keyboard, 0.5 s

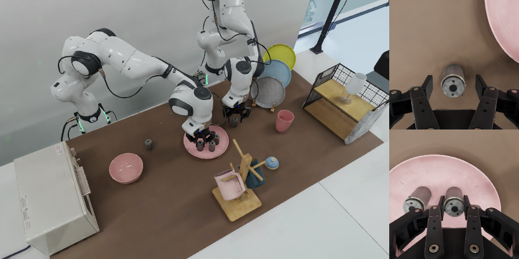R 26 1053 758, 0 100 0, -100 0 4, 32. L 208 1058 915, 0 100 0, -100 0 4, 62. Camera 1100, 0 78 63, 100 0 0

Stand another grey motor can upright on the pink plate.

R> f2 z12 L> x57
